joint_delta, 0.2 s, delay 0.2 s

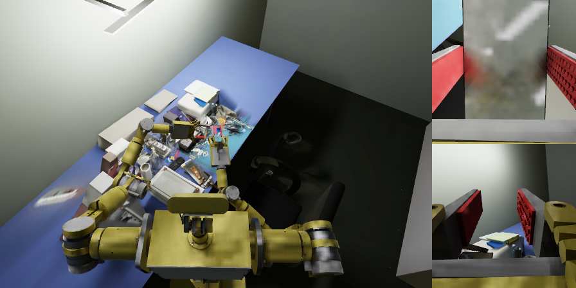R joints -90 109 -150 102 84 48 72, 597 -48 330, 96 10 26, 13 -98 -11, 34. L joints -139 -99 107 -57 -64 66 -52, 667 16 214, 23 -90 -37, 46 -23 86, 71. Camera -185 -44 1312, 57 0 -82, 1 -100 1

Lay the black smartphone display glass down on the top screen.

R500500500500500500500502 L518518630418577571726489
